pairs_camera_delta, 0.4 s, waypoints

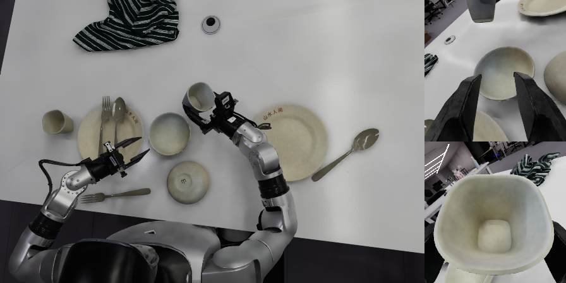R -36 -99 768, -72 -59 37, 69 -53 50, 69. L -175 10 790, 80 -48 35, 48 87 9, 30. Camera 850, -18 -16 -97

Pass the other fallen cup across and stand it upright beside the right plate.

R: position x=+45 y=+50 z=+19 rotation rx=+2.8 ry=+23.1 rz=-6.7 grip=-41 | L: position x=-79 y=+76 z=+18 rotation rx=-10.7 ry=-14.9 rz=+12.4 grip=-1
